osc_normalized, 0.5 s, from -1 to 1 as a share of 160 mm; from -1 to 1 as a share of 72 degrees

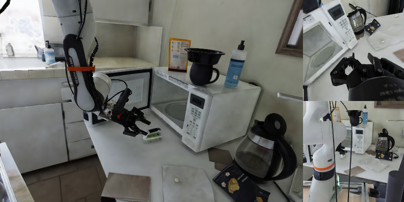R 569 -49 123, 63 -65 -42, -77 -48 -41, 57. Camera 66 -495 542, 70 60 -39, 68 -73 8

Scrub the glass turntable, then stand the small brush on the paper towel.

[-0.037, 0.260, -0.123, -0.255, 0.083, 0.352, -0.31]
